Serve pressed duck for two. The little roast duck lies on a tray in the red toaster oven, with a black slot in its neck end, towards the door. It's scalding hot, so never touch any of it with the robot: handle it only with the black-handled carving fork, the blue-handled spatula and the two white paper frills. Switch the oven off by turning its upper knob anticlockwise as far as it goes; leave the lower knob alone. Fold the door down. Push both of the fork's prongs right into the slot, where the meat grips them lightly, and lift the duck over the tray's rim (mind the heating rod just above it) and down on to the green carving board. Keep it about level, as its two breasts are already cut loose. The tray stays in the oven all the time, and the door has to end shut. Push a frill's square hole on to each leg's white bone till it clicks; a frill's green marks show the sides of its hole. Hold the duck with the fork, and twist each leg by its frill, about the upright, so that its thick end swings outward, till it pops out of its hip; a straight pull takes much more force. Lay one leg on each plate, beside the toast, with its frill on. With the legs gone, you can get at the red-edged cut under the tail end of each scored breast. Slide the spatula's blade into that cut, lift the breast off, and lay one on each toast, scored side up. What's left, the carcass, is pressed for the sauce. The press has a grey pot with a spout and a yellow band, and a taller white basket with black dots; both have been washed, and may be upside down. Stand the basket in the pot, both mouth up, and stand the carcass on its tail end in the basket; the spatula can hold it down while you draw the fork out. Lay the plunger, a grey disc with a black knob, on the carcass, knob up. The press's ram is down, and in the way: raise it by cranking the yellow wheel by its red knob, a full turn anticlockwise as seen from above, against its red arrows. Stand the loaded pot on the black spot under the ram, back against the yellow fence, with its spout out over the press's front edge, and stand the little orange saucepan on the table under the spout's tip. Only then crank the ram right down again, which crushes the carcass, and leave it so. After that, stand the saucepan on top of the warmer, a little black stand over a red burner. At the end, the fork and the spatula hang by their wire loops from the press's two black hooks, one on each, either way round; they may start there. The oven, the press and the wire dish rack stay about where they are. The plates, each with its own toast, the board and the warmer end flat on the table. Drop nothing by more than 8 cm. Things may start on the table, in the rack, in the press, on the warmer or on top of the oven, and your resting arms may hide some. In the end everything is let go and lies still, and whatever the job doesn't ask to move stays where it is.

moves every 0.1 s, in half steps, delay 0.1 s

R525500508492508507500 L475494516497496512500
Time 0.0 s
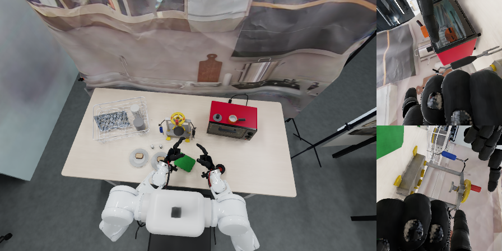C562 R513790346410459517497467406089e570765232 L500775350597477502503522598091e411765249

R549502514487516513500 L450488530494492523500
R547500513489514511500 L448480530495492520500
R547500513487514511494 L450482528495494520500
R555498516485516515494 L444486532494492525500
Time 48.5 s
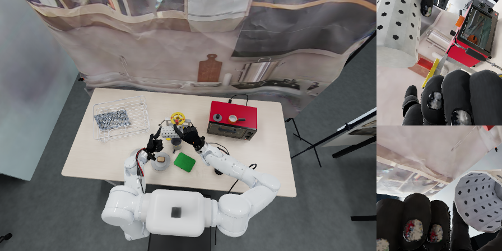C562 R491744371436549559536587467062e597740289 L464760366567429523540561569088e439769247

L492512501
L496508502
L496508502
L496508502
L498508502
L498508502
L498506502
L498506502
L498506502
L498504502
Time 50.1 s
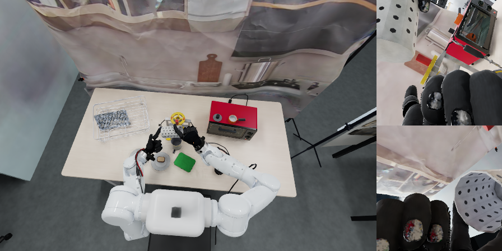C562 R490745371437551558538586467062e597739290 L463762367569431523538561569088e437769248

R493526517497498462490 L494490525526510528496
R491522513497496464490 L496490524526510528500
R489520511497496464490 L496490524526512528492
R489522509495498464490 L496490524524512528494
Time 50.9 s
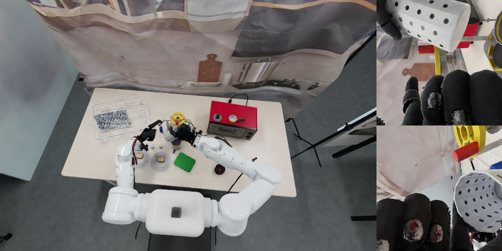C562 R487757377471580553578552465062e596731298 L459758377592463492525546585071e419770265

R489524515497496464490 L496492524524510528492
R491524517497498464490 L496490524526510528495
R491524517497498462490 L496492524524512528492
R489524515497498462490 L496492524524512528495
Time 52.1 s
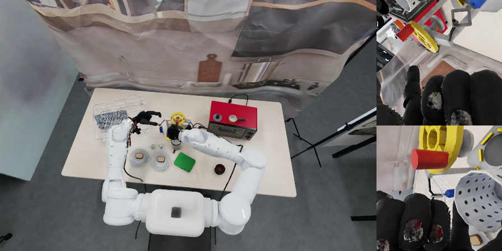C562 R483774383518586547595498468062e582726315 L455754391591529471526514596044e404760289

L499494512511506513500e485484517
L499498512515508519500
L499496514515506519500
L503498508509504509500
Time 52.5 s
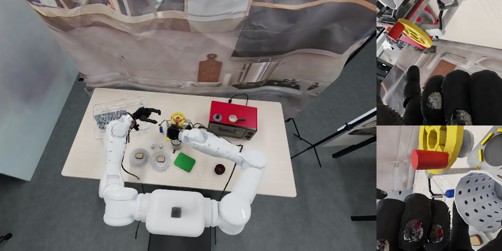C562 R483774383518586547595498468062e582726315 L454753395586543472528507596044e402757293

L500498506509504507500
L499498510511506513500
L499496512513506515500
L499496512511506513500
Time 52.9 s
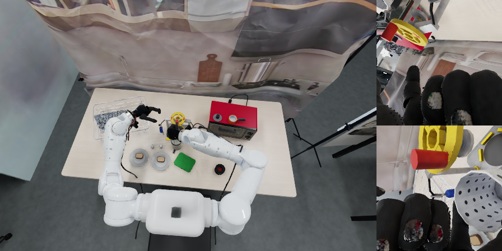C562 R483774383518586547595498468062e582726315 L453752397581552473531502595044e401755296

L500500504505504508500
hold
L504502498
L504502498
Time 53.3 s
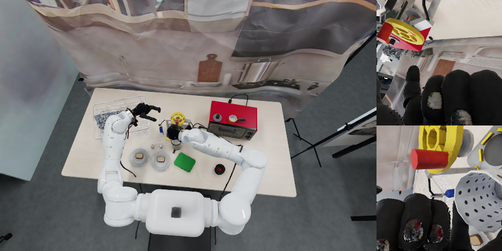C562 R483775383518586547595498468062e582726315 L453752398578557474532500595044e400754298

L504502498
L504502498
L504502498
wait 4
R500506500
R498512500
R498512500
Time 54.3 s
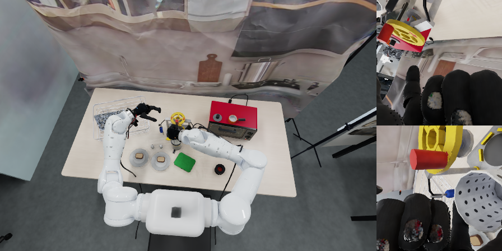C562 R483775383518586547595498467062e581726315 L453752398578557473532500595044e400754298

R498512500500498500490
R500512500
R500510500
R500510500
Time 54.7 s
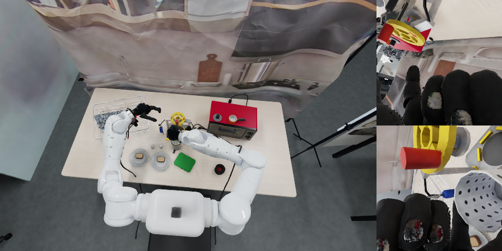C562 R482778383517586547595498468062e581727315 L453752398578557473532500595044e400754298

R500512500
R500512498
R500512498
R500512500
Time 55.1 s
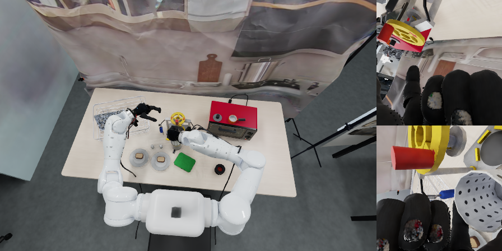C562 R482779383517586547595498468062e581728315 L453752398578557473532500595044e400754298

R500510500
R500504500
hold
hold
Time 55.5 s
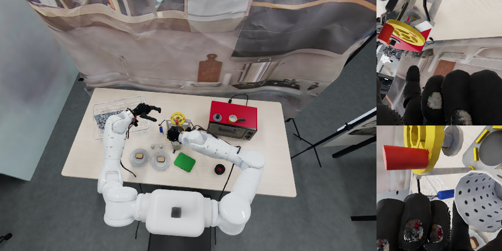C562 R482781383517586547595498468062e581728315 L453752398578557473532500595044e400754298

hold
R500522500
R500542500
R500552496
R500544498
R500534498
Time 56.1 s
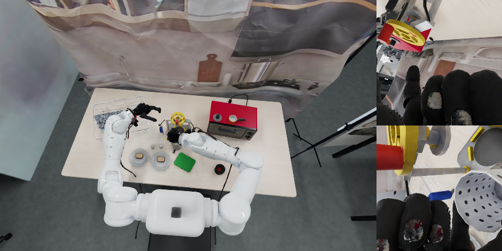C562 R482788383517586548595499468062e579731314 L453752398578557473532500595044e400754298

R502520498
R500516498
R500516500
R500518500
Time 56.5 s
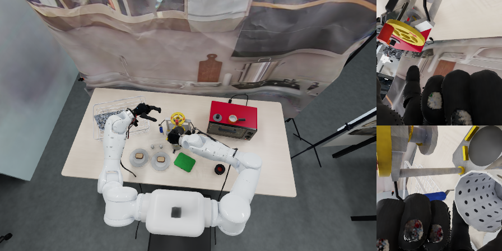C562 R482793383517586548595499468062e578733314 L453752398578557473532500595044e400754298

R500516500
R500516498
R500516498
R498512498
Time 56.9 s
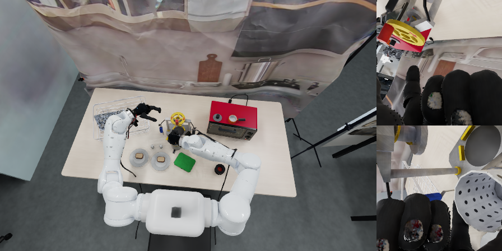C562 R483796383517586548595498468062e578734314 L453752398578557473532500595044e400754298

R498506500
hold
hold
hold
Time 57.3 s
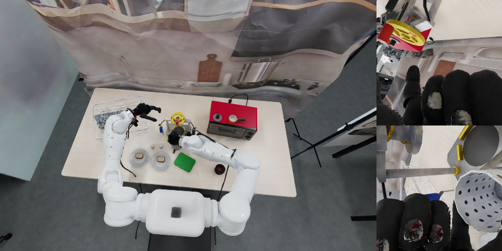C562 R482797383517586547595498468062e577734314 L453752398578557473532500595044e400754298

hold
R500506498
R500512500
R500514500
R500512500
R500514500
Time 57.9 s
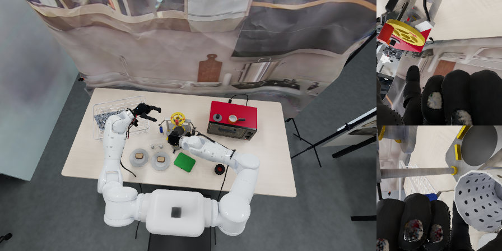C562 R482799383517586547595498468062e577735313 L453752398578557473532500595044e400754298

R502512500
R502508498
R500500500
hold
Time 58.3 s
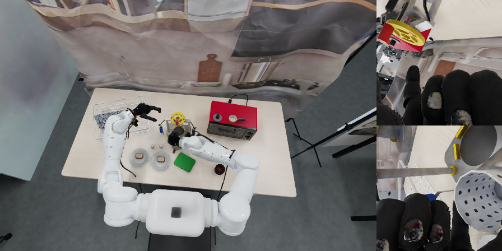C562 R482800383517586548595499468062e576735313 L453752398578557473532500595044e401754298

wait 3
L528506498
L558512496
L576514492
L552510494
R500500500500500500508 L552508494
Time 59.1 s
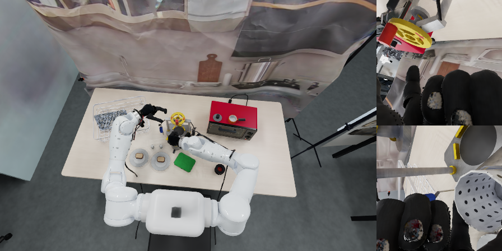C562 R482800383517586547595499468062e576735313 L463754397577557473532501595044e405756298

L560512496
L572514491
L550510494
R500500500502500500527 L524504496
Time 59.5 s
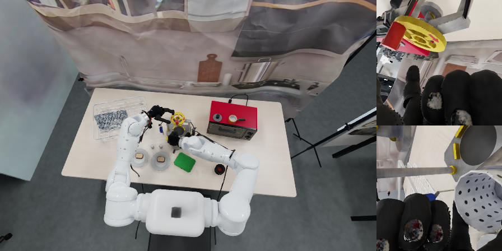C562 R482800383517586547595499468062e576735313 L475756396577557473532501595044e409759298

R500500500502500500527
R495488484500500500512
R490476475
R486474477
